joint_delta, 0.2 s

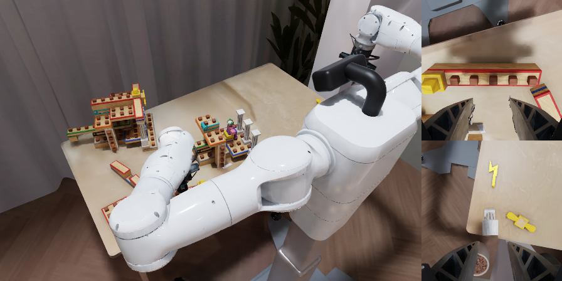R joints -61 3 58 -81 3 -21 87, 320 -559 204, 0 2 -100, 99 17 0, 31. L joints 15 -8 8 -123 64 -48 -39, 348 270 110, 25 -7 -97, 27 96 0, 41. Camera -238 542 957, 57 -40 -71, -58 -82 0

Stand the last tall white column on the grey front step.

R434500551506495491483501 L500500500500500500500501
